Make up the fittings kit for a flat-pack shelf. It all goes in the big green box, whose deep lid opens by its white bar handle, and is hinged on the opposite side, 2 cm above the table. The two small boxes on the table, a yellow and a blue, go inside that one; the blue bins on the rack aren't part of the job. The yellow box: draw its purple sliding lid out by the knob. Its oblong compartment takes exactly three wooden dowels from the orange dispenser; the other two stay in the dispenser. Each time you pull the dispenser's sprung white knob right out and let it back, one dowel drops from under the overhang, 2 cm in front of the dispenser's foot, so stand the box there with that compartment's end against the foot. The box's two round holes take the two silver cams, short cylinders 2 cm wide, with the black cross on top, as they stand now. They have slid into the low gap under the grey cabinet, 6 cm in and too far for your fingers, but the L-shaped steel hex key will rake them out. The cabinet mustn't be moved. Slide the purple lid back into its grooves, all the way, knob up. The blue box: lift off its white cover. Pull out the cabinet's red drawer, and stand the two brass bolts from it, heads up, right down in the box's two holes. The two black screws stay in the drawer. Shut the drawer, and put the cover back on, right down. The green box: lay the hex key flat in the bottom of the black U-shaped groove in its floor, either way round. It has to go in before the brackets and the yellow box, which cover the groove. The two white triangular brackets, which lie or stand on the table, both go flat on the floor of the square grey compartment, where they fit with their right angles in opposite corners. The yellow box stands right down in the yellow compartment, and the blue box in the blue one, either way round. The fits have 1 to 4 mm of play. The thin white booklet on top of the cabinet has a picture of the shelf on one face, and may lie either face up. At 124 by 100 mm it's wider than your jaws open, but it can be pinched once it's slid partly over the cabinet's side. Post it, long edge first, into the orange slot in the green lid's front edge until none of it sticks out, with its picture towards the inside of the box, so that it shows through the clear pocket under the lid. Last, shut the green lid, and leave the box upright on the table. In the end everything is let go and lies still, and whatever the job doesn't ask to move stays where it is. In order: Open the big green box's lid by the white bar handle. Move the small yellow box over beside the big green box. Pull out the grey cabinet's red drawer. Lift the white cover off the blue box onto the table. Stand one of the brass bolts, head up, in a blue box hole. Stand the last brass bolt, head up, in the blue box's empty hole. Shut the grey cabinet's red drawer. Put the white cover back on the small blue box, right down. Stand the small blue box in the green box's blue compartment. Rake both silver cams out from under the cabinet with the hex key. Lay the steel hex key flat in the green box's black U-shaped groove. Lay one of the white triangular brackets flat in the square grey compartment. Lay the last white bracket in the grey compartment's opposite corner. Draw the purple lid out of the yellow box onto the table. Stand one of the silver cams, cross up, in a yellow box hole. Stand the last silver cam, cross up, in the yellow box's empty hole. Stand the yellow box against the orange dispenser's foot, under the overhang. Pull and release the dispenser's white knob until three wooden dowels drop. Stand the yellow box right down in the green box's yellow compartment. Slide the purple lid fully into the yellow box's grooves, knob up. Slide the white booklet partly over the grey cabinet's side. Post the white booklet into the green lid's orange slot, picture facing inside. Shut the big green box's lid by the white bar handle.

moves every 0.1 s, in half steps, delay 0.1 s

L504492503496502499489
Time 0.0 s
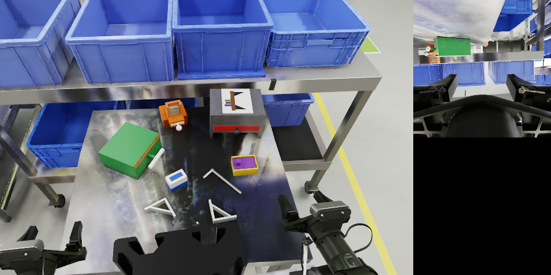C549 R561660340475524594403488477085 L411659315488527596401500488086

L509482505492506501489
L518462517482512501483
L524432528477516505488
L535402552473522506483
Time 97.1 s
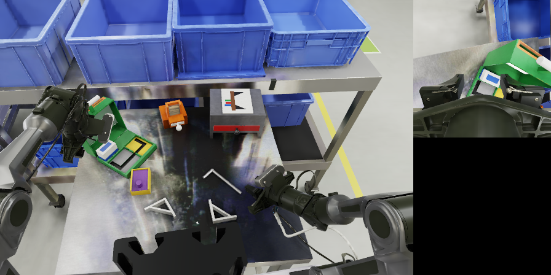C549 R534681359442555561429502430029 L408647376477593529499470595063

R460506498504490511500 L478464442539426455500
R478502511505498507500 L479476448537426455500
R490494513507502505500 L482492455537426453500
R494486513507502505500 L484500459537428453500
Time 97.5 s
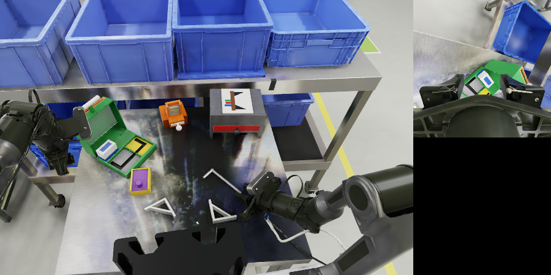C549 R527685357435553554435498424029 L403639360483591538454459578063

R496482512507502505500 L485510465538428451500
R497480510507502505500 L486516470536426449500
R496480512507502505500 L486520472536426449500
R497480510507502505500 L484522469534426450500
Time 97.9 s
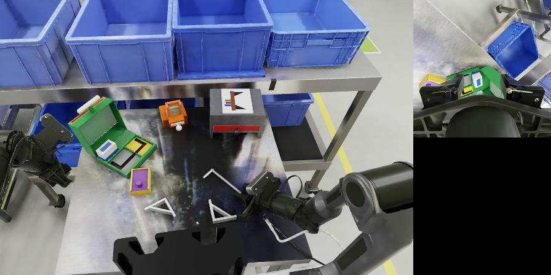C549 R526685357435553555434498425029 L401641347487587547418464545063

R497482510508500503500 L484524471533430452500
R497486508506500503500 L484526473533432452500
R497490506 L487526482530440458500
R499492504 L486524488528446462500
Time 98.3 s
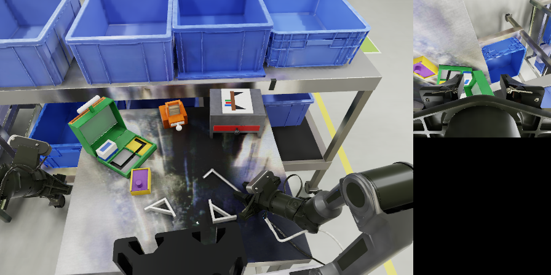C549 R526684358435551556434498425029 L401646335488583555402482506063

R500496502 L486522498525456469500
L487520504522462475500
L488516510517472480500
L487512516514478486500
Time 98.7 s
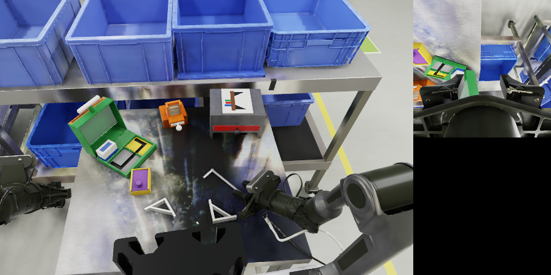C549 R526683358434550557434499425029 L401649329486579560402497482063

L489508523511486492500
L490506527509492493500
L490506529507494497500
L490506529506496499500
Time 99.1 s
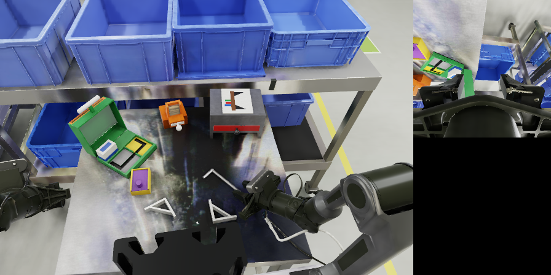C549 R526683358434550557434499425029 L402650327486578561403502475063

L490506529506496499500
L490504525
L491504517
L496500512
